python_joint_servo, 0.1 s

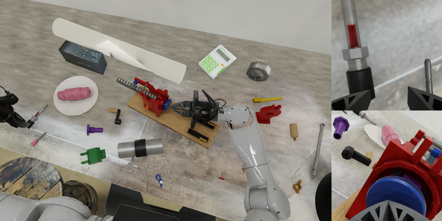R joints -46 -58 46 -73 23 -19 65, 480 23 105, 0 97 -25, 87 13 48, 0. L joints -63 -1 70 -59 -18 32 -89, 286 613 69, 4 -23 -97, -45 -87 19, 41. Camera 105 -29 965, 38 9 -92, 23 -97 0
right.servo_j([-0.804, -1.016, 0.794, -1.268, 0.397, -0.335, 1.135])
right.gripper.move(0.000)
left.servo_j([-1.102, -0.022, 1.216, -1.022, -0.311, 0.551, -1.559])
left.gripper.move(0.041)

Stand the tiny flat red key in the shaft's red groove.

left.servo_j([-1.127, -0.023, 1.241, -1.023, -0.311, 0.551, -1.559])
